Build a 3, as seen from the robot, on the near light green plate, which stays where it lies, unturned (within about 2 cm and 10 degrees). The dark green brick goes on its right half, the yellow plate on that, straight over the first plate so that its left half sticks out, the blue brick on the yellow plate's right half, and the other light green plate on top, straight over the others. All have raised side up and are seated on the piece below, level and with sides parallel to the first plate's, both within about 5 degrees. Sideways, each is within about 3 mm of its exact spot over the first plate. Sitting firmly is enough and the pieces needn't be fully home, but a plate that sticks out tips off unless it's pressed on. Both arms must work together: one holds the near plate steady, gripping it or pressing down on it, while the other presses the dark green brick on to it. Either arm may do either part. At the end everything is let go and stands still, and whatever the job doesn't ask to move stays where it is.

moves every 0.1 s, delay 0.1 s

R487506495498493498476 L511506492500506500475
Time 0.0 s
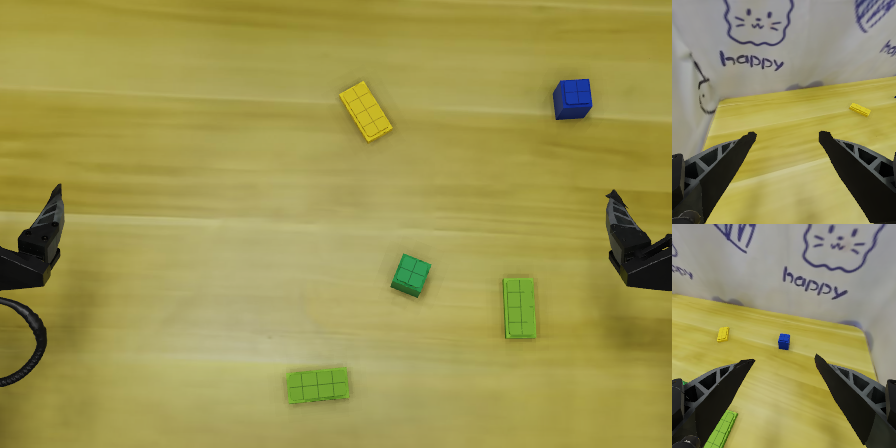C577 R572731314477558578596503526082e563716191 L423728315521557579596500474083e437717193

R474512490496485496476 L522511484499513501475
R466518485495481495487 L529518476498518501487
R464520484494480494500 L534520474498521501500
R462521483494479494500 L535523472497521501500
R461520484494478494500 L536522471497521502500
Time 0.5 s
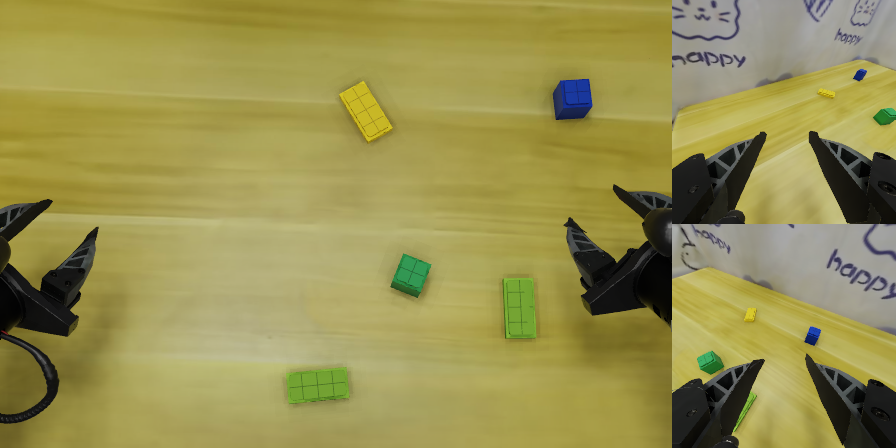C577 R557737309461566565585498553058e573712190 L437734305542558570585502447058e434712186

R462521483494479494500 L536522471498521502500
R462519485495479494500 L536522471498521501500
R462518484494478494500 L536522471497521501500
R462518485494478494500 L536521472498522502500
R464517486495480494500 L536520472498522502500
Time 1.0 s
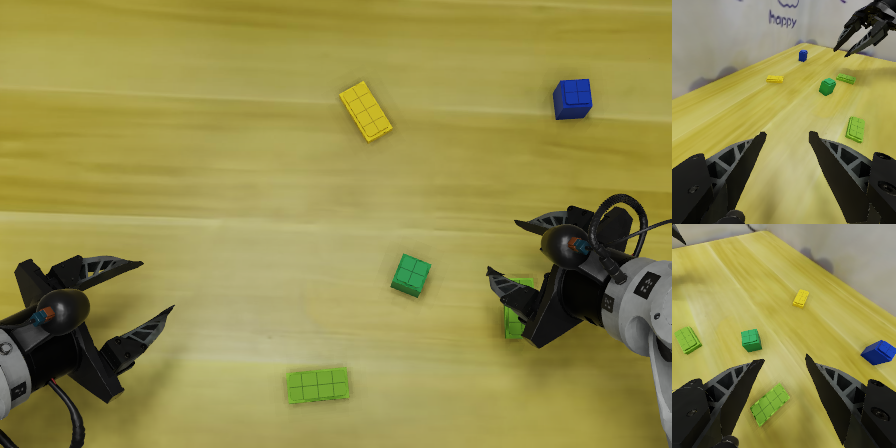C577 R537748301449577539558498581058e587708198 L456745290564561547558502419058e426707181

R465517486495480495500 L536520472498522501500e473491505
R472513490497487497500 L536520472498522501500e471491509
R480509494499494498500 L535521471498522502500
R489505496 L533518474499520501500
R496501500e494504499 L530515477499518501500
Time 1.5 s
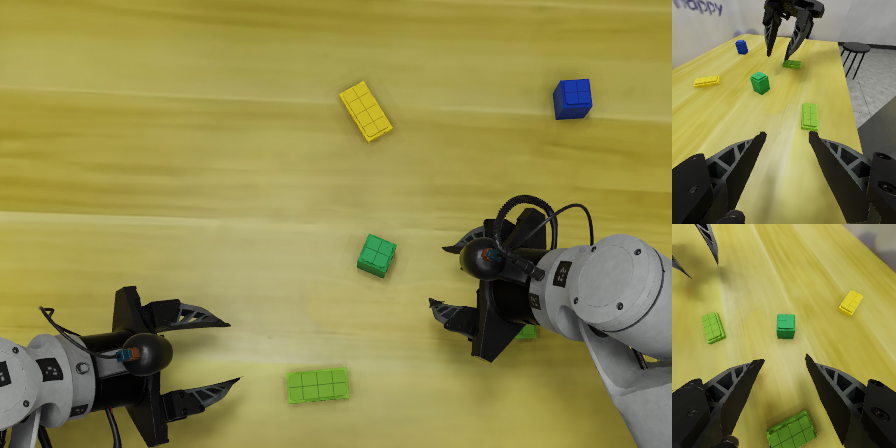C577 R523754295447582521537500593058e592709210 L474755275575564518522501403058e416704185

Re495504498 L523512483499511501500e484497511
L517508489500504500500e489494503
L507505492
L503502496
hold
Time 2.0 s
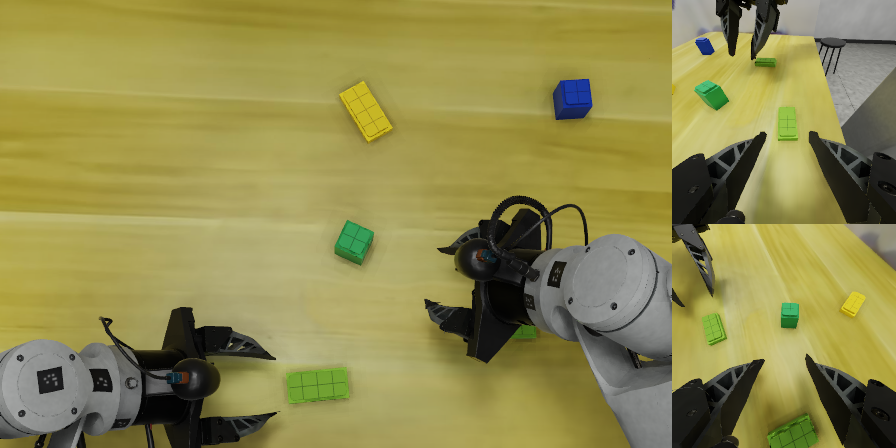C577 R522754295447582521537500593058e590710210 L483760269576564507510500400058e412704189

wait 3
R489500506500501500500
R478500512500503500500
R469499514500503500500
R468500515500503500500
R474499513
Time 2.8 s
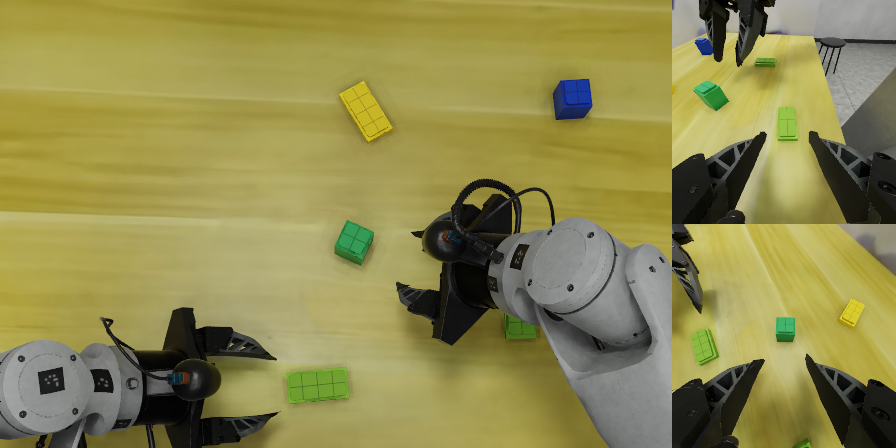C577 R514755300448582523541500591058e586714216 L483760269576564507509500400058e412704189

R480499509e481511509
R490500505e486507502
R495500500
hold
hold
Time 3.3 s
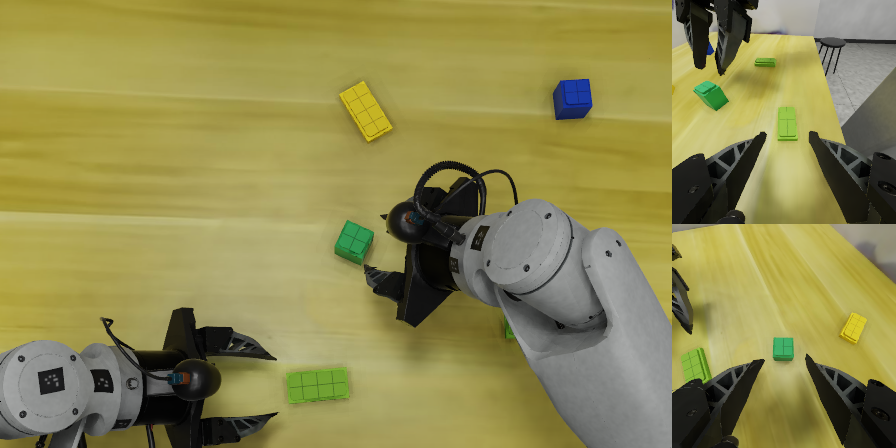C577 R507754304448582524542500591058e579718221 L483760268576564507509500400058e412704189

hold
R494509501500501500500 L504508498
R488517504 L509517495
R487519503 L512519496
R489517504 L513516499
R492513504e482507497 L511511501
R493510503e482506495 L509508502
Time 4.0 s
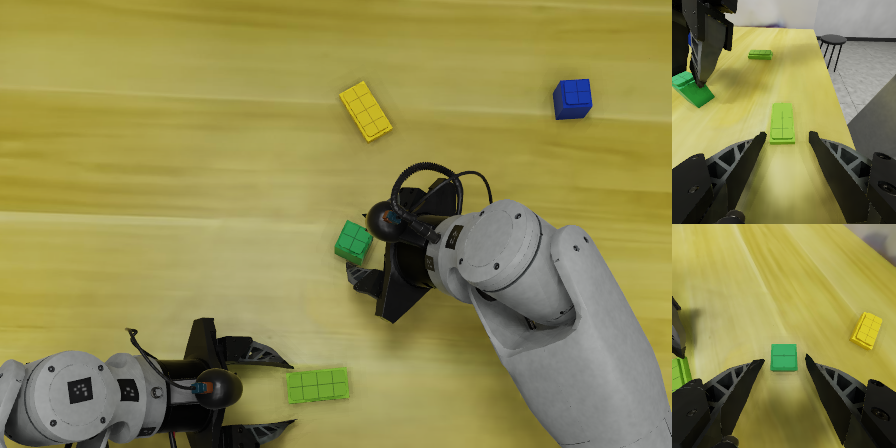C577 R502762306448582525543500590058e574720221 L488767267576565507509500400058e414706189

R496506500499500501460 L504505502500499500461
R500503499500500501460 L501501501500499500461
R501501499500500500475 L500500500500500500476
R500501499500501500488 L500500501500500500488
R500501499500500500488 L500500501500500500488
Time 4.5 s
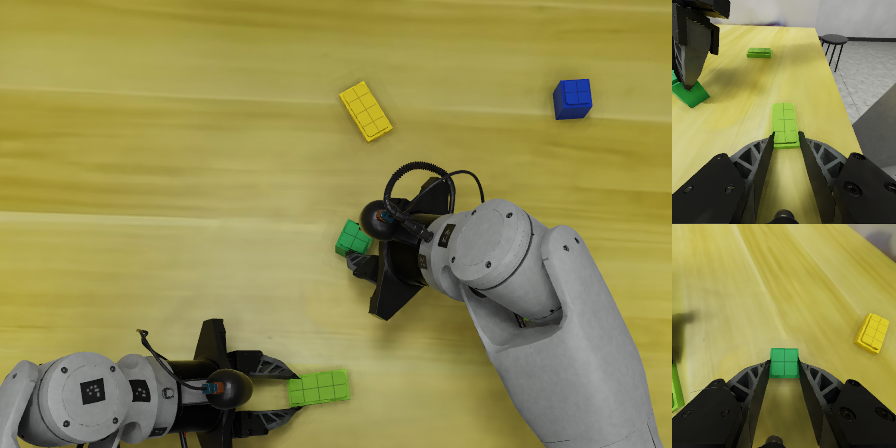C577 R501764307448582525543500591031e570721220 L489769267576564507510500400031e415707189

R500501499499500500488 L500500501500500500488
hold
hold
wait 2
R501491498500498500490
R501481497500496500490
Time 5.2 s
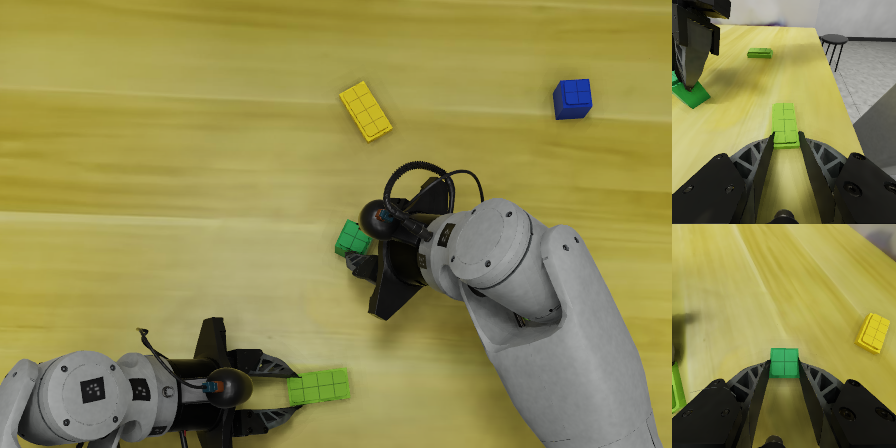C577 R501763306448582524542501591031e570721220 L489769267576564507510500400031e415707189

R500475493501493500490
R499475487502490500490
R500481486502491500490
R500487489501492500490
R499493494500496500490
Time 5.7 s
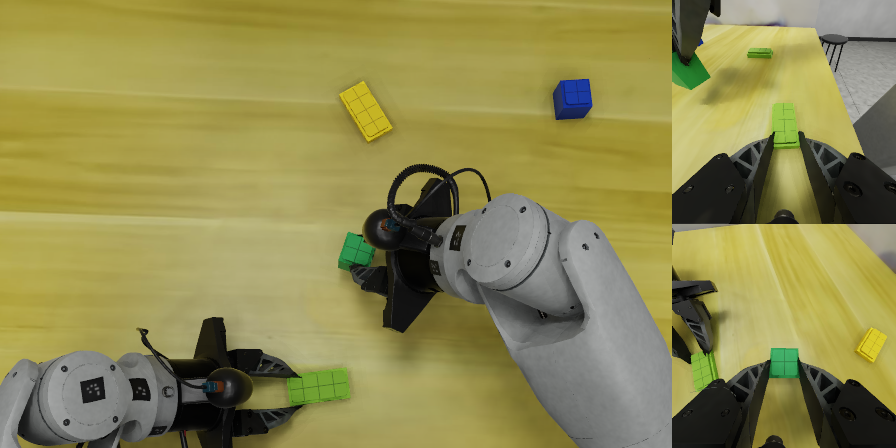C577 R502754300445582517530501595031e577719223 L489769267576564507510500400031e415707189

R499496499
R499498499
hold
hold
hold
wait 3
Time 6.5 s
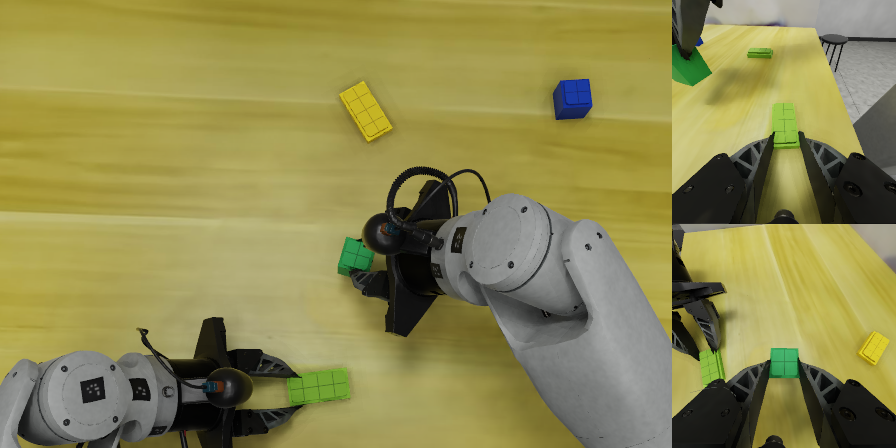C577 R501753299445582515528501596031e579718223 L489769267576564507510500400031e415707189

hold
R503500490501497500490
R507500480501495500490
R511500468500490500490
R513500461499486500490e531482486
R515501457499485500490e536476487
R516501455500483499490
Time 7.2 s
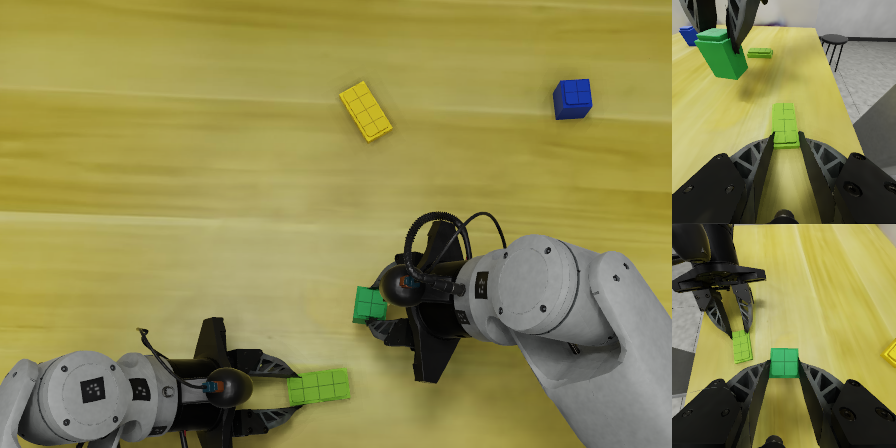C577 R505753285442582506511500599031e587713217 L489769267576564507510500400031e415707189

R505502462500485499490
R494503470500488500490
R486504482499493500490e508494510
R484504492e505498516
R491505500
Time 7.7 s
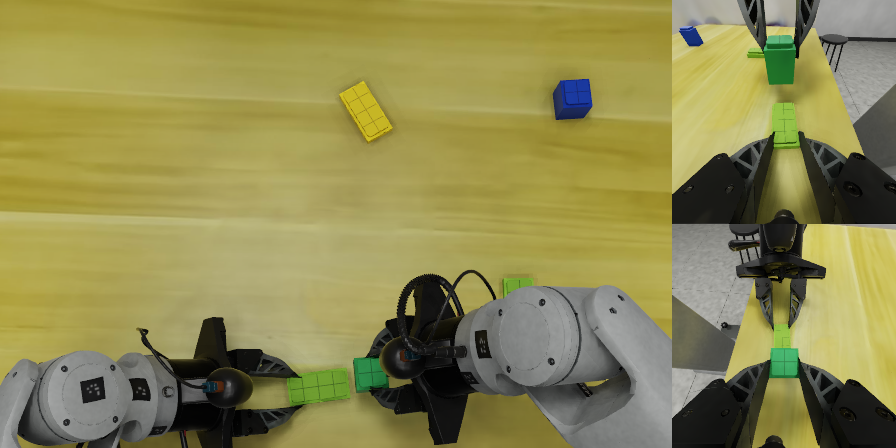C577 R504754270443582494491501600031e595707215 L489769267576564507510500400031e415707189

R497506501
R500505502
R500503501e505496504
R500502501e505496504
R501502501
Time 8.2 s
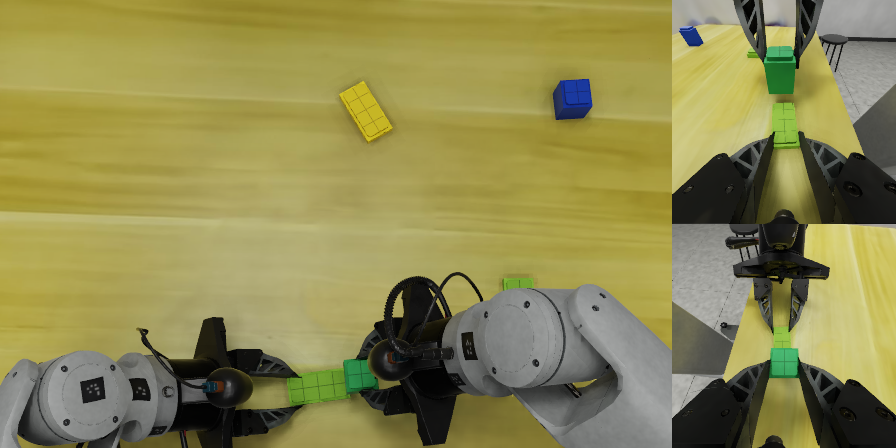C577 R502756270443582494490500599031e596706218 L489769267576564507510500400031e415707189

hold
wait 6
R492501498500498500490
R485502495500497500490
R486501495
R489503496
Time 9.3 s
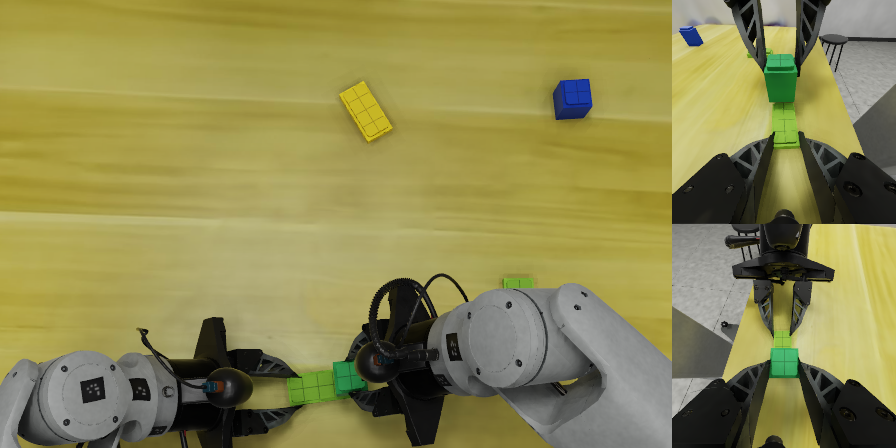C577 R499757269443582493488500599031e594708220 L489769267576564507510500400031e415707189

R491505497
R493504497e500500505
R497504499e502498505
R501505500
R501505500
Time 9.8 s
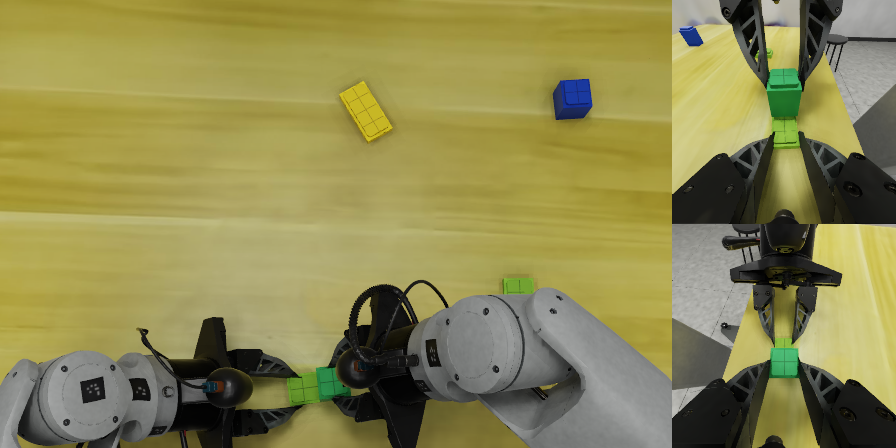C577 R495759268443582493488500599031e593709221 L489769267576564507510500400031e415707189

R500504499
R500503499
R500503499
R500503499
R500504498
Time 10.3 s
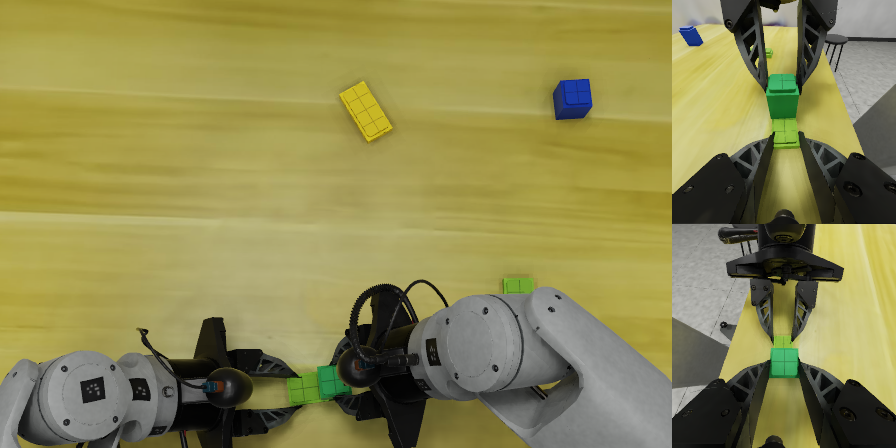C577 R496760268443582493488500599031e593709221 L489769267576565507510500400031e415707189

R500505498
R501506498
R501504499
R501502499
R501502499
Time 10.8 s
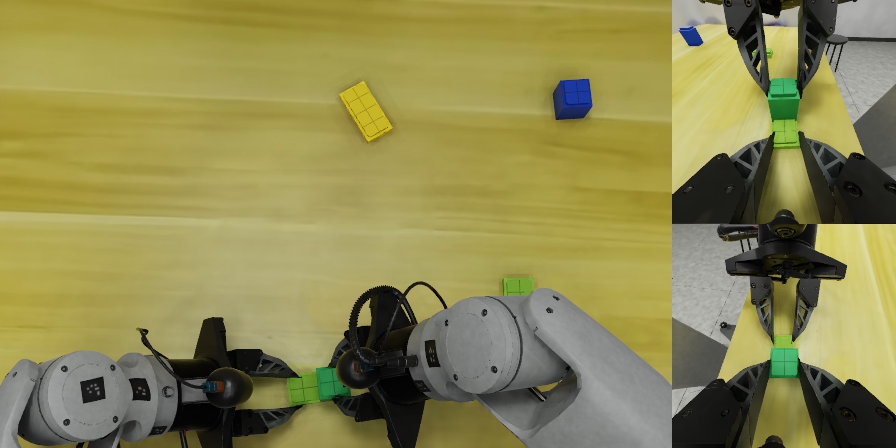C577 R495761268443582493487500599031e593709221 L489769267576564507510500400031e416707189

R501502499
R501502499
R501502499
R501502499
R501502499
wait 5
R501502499500499500527 L500500500500500500527
R501502499500499500527 L500500500500500500527
R500500499500500500518 L500500500500500500518
hold
hold
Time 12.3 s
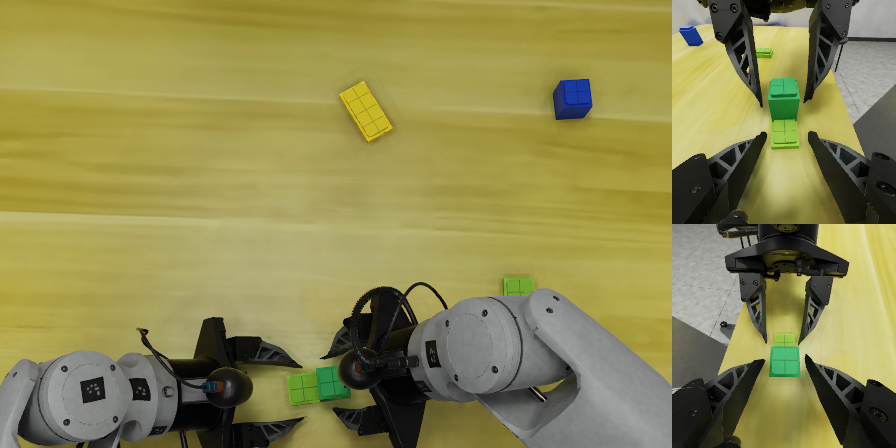C577 R496762268443582492487500599057e593709221 L489769267576565507510500400057e415706189

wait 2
R512490502 L488492499500498500500
R525482505 L476485498500496499500
R524484520501509501500 L466485502501489499500
R518488532501517502500 L462487507501481499500
R511494538501521502500 L461491511500478498500
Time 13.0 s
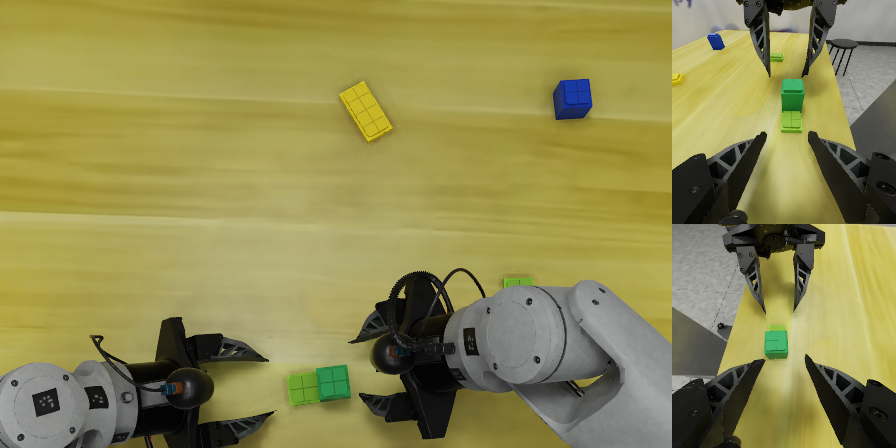C577 R503757273442581498496500600057e597706218 L479763269576563518522501402057e415702183

R505498542502522502500 L462495514500479497500
R502500542501523503500 L461497518501479498500
R503500543500523504500 L461497519501478498500
R503500543501523504500 L463497518500479498500
R503500543501523503500 L465498517500480498500
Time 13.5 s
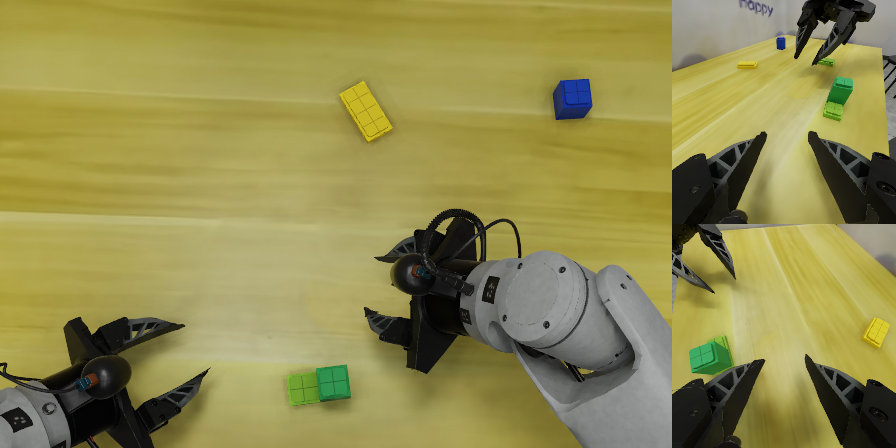C577 R507756295443578524537498593057e588712214 L460759279566559546557501418057e422697173

R503500542501522503500 L472497513501486498500
R503499544501522503500 L479498509500493499500
R503501544501523503500e450520500 L488500505500497500500
R503503544502523503500e444518500 L496500503
R502508541501523504500
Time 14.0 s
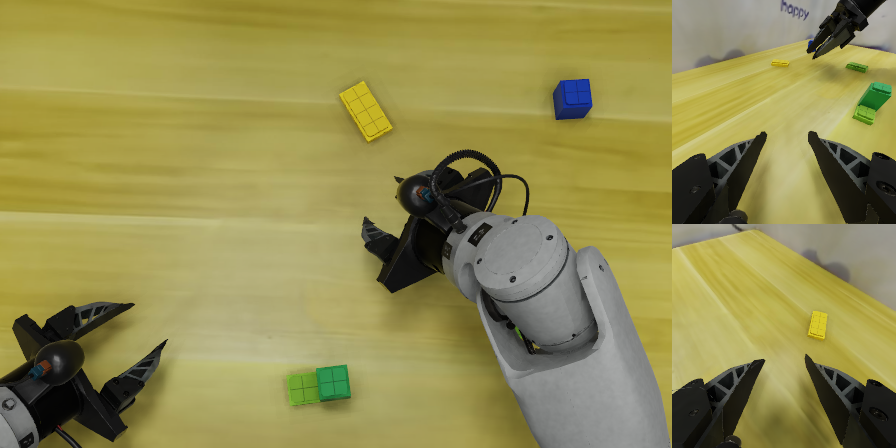C577 R509756318455575548572498570057e569721214 L450758284559557557570500429057e426698172

R502512539501522504500
R501512530500513503500
R500511521499504501500
R503505513e489501508
R500501505e490500501
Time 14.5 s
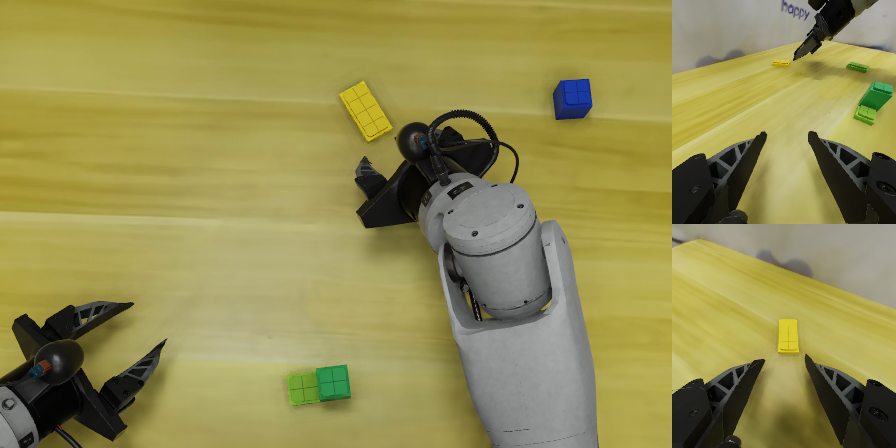C577 R511762333466574559586500550057e551725217 L449759285558557558570500429057e426698172

hold
hold
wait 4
R497506507
R494511514
R494512516
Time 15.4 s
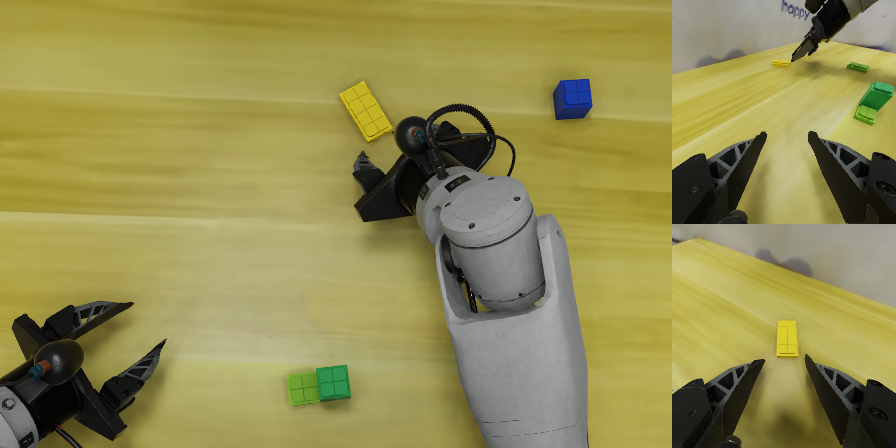C577 R510764335466574558586500550057e547725219 L449759285558557558570500429057e426698172

R494511514
R495509510e486499507
R496506508e486499504
R498503505500500501462
R500500503501500500462
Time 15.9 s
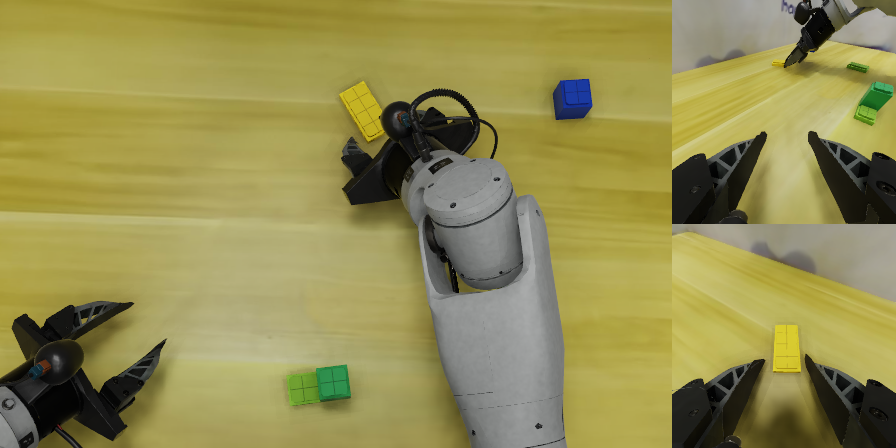C577 R507769340466573559586500550050e543725223 L449759285558557558570500429057e426698172

R501500501500500500476
R500500500500500500488
R500500500500500500488
R500500500500500500488
R500490499500497500490
R500480498500493500490
R500474495501487500490
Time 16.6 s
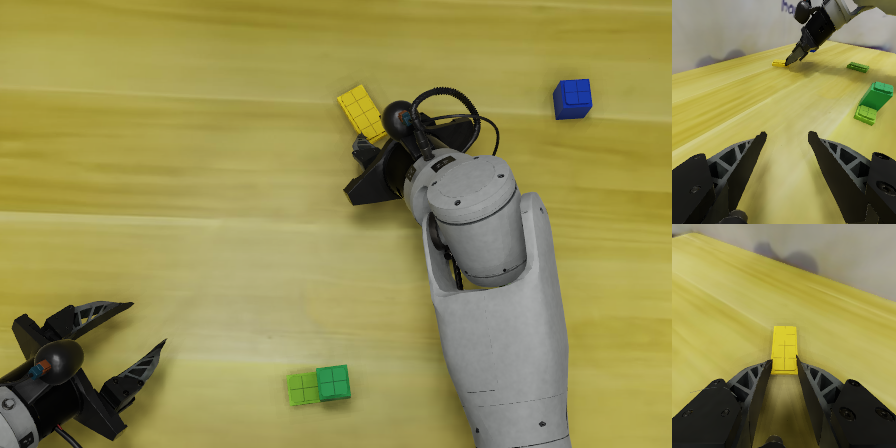C577 R507767340463574557585501553031e545725224 L449759285558557558570500429057e426698172

R499475490502482500490
R501481488502484499490e524498507
R500486489501487499490e515498504
R500492495501493500490
R502496501
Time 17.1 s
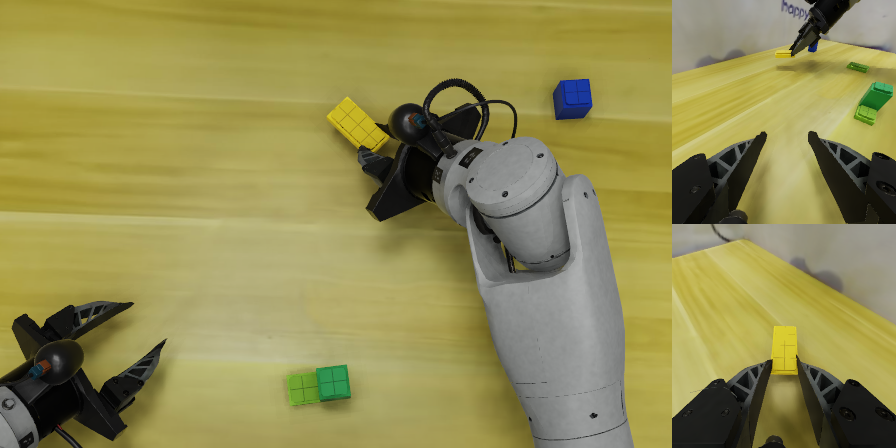C577 R506759334450573546568501573031e556724227 L449759285558557558570500429057e426698172

R500497501
R500497501
R500498501
R500498501
R500498501
R500498501
R500498501
R501498501
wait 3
R500497487500497500490
R500494473500494500490
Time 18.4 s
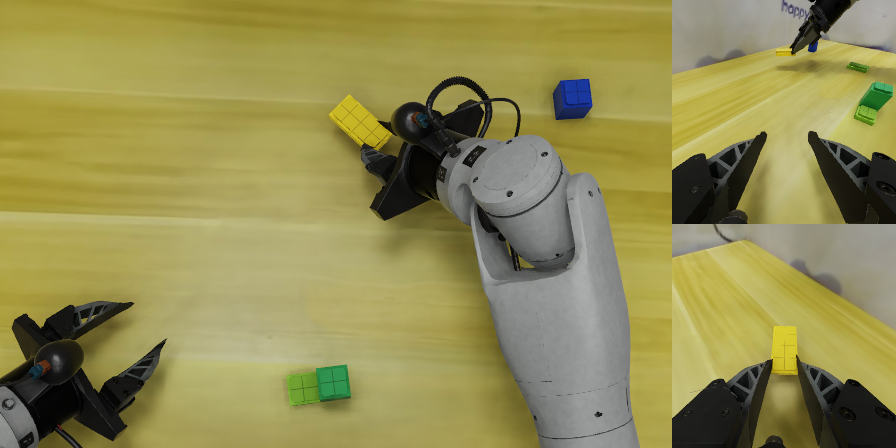C577 R507757333449573546567500574031e559724227 L449759285558557558570500429057e426698172

R500494461499486500490
R499493455499479500490
R502493455500477499490e530492490
R501493454500477500490e529490491
R503493456500478500490
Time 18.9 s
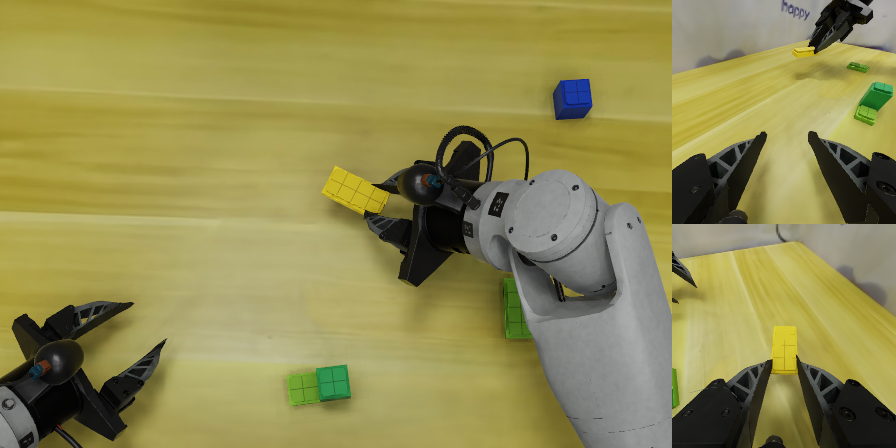C577 R506753312437573527540500592031e571721221 L449759285558557558570500429057e426698172

R503494455500478499490
R501493455500478499490
R501493454500478500490e537479503
R498495456500480500490e536478505
R496500459500481498490
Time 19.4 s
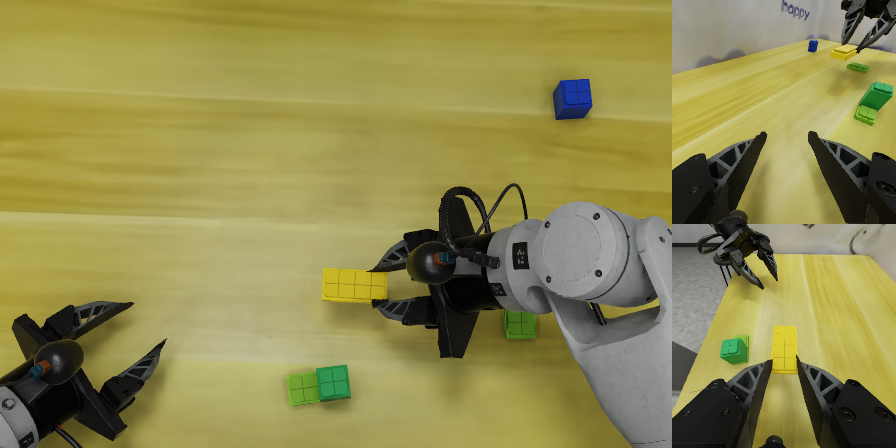C577 R506749289431572500500500600031e586714219 L449759285558557558570500429057e426698172

R490501468500489500490
R489503479e513490497
R494506487e515489501
R499507494
R500505500
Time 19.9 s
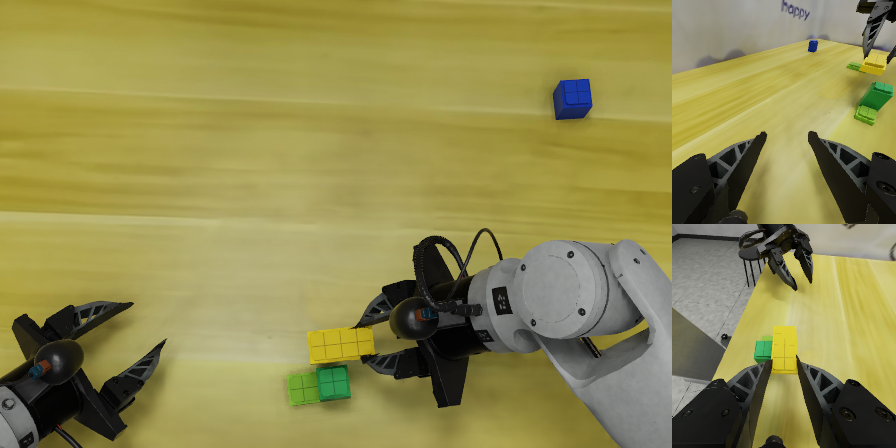C577 R502750277432573491487500599031e594708220 L449759285558557558570500429057e426698172

R500504500
R500503500e506495505
R500502500e506495505
R501502501
hold
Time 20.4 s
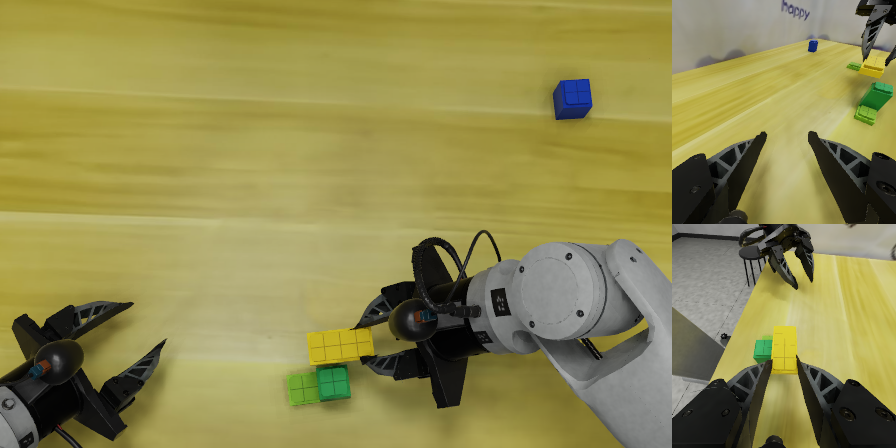C577 R502751277432573491487500599031e596707220 L449759285558557558570500429057e426698172

hold
hold
R496503492
R491503484
R488503479499498500490
R490502482
